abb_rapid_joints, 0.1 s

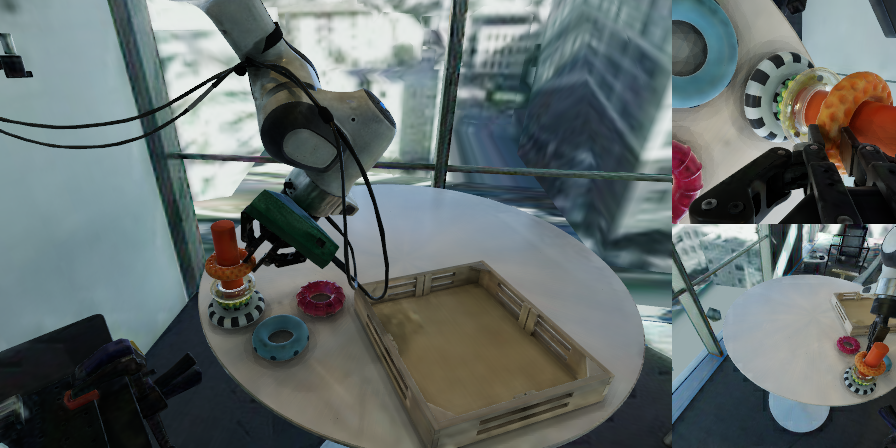R joints -13 22 13 -125 27 117 -58, 436 101 122, -40 48 -78, -50 60 62, 18. Camera 206 -425 495, 55 69 -48, 78 -63 -1
MoveAbsJ [-13.5,22.0,12.8,-125.3,27.2,117.2,-58.1], vmax, fine, tool0;
g_MoveTo 17.7;

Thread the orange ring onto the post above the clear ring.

MoveAbsJ [-12.9,23.2,12.9,-125.8,26.9,119.1,-58.2], vmax, fine, tool0;
g_MoveTo 3.3;
